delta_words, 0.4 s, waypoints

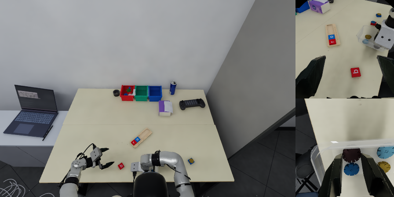R -8 1007 266, 0 100 3, 3 -3 100, 28. L -219 865 312, 79 42 45, 51 -2 -86, 83. Camera 1029, 0 76 65, 100 0 0

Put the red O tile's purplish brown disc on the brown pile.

R right 1 down 2 tipaway 0 close 6 L right 1 tipaway 0 open 1
